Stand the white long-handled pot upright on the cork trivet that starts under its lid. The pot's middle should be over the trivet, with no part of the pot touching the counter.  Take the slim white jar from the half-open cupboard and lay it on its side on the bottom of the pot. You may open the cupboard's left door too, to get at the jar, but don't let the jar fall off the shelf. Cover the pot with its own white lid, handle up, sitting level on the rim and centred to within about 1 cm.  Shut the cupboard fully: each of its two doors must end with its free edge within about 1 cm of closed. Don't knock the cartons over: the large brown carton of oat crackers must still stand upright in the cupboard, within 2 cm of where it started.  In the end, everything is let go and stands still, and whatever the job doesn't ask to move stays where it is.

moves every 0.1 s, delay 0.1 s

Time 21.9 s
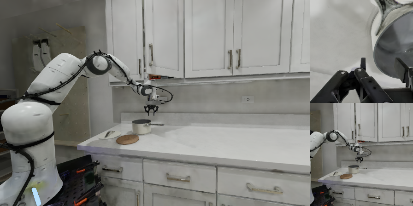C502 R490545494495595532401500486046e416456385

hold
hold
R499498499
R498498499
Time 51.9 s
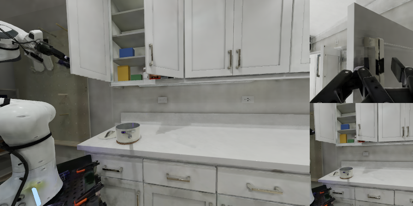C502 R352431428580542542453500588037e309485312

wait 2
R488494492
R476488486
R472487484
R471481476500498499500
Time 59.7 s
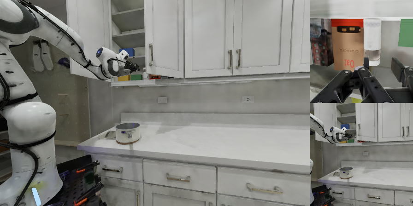C502 R461435477551509586414501551037e374434333

R506501512500500501533
R515502525500500501533
R519503530500500501529
R525505539500500501520
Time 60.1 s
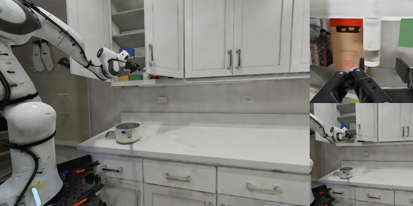C502 R462435480551509586414501551059e376434337

R528505544501500501511
R525503540
R525502541
R525501540
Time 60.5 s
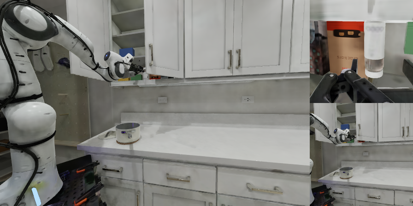C502 R469437490550510586414501551070e382434346

R519499532
R518499530
R516499527
R515499526
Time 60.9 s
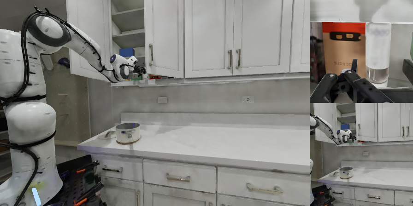C502 R474437498551509586414501551070e387435354

R511500520
R510500518
R508500516
R507500515
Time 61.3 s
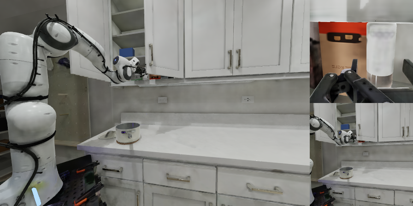C502 R476437503551509586414502551070e390436359

R507501515
R507501514
R507501514
R506501514
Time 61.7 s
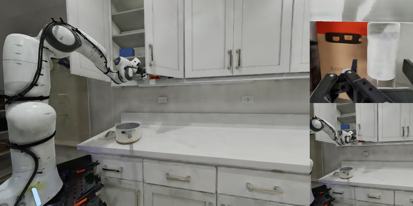C502 R478437505551508586414502551070e391436361

R505501511
R503502508
R502502506
R501502505
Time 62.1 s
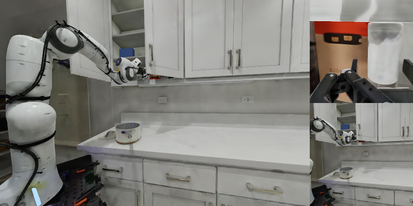C502 R479438507551508586414502551070e392437363

R500501504
R500501504
R500502504
R500502504
R499502503
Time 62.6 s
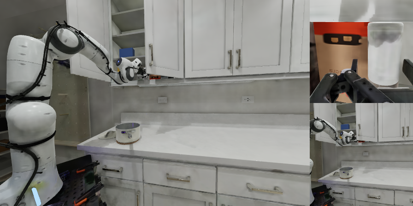C502 R479438508551508586414500551070e393437364

R499501502
hold
hold
hold
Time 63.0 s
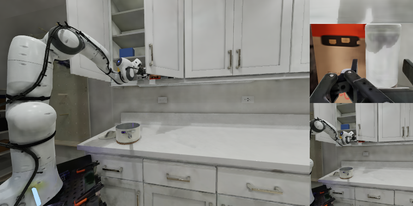C502 R479438508550509586414500551070e393437364

hold
hold
hold
hold
R500500499499500500460
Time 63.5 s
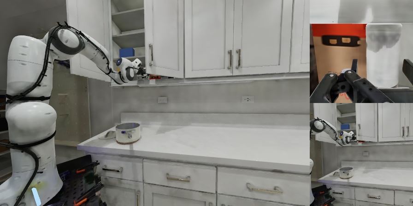C502 R479438508550509586414500551070e393437364

R500500499499500500460
R500499499500500500460
R499499499500500499460
R499499499500500499460
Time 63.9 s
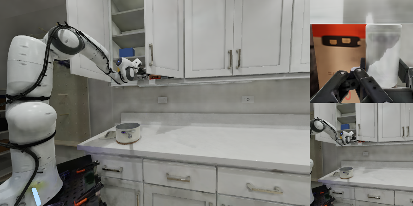C502 R479438508551509586414500551046e393437364

R499499499500500499460
R499499499500500499460
R499499499500500499460
hold
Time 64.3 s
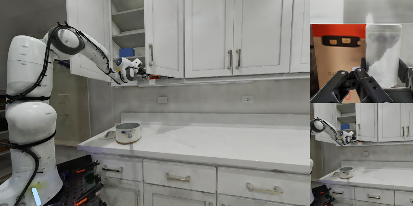C502 R479438508550509586414500551045e393437364

hold
hold
hold
hold
hold
